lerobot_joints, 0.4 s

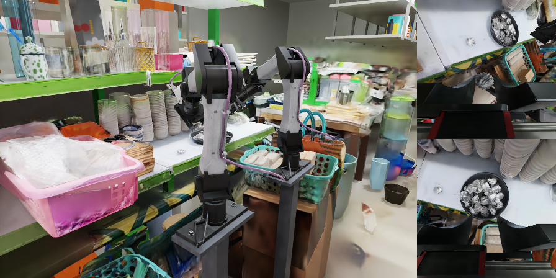R joints -31 92 68 -22 -36 -29, 396 -364 157, 78 21 -59, 25 -97 -2, 62. L joints -35 81 57 -11 6 -27, 312 -32 171, 61 -55 -57, -36 -83 42, 43. Camera -403 723 434, 62 -72 -29, -76 -65 0
{"right_j1.pos": -30.6, "right_j2.pos": 91.9, "right_j3.pos": 67.8, "right_j4.pos": -21.9, "right_j5.pos": -35.5, "right_j6.pos": -29.2, "right_grip.pos": 72, "left_j1.pos": -35.2, "left_j2.pos": 81.1, "left_j3.pos": 57.0, "left_j4.pos": -11.0, "left_j5.pos": 5.8, "left_j6.pos": -27.2, "left_grip.pos": 50}

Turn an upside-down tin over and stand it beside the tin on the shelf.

{"right_j1.pos": -28.0, "right_j2.pos": 103.8, "right_j3.pos": 74.7, "right_j4.pos": -19.1, "right_j5.pos": -28.1, "right_j6.pos": -33.5, "right_grip.pos": 71, "left_j1.pos": -37.7, "left_j2.pos": 84.5, "left_j3.pos": 49.5, "left_j4.pos": 4.5, "left_j5.pos": -3.6, "left_j6.pos": -14.9, "left_grip.pos": 42}
